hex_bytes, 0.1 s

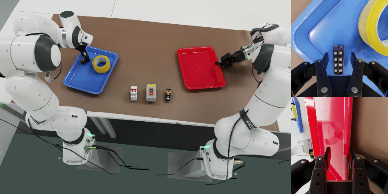R 500 954 731, -84 53 -9, 53 85 6, 35. L -385 952 770, -1 100 0, 53 0 -85, 52. Camera 988, 2 89 45, 100 -2 0

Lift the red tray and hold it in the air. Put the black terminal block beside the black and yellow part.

800800800800800800FFF800800800800800800DE9
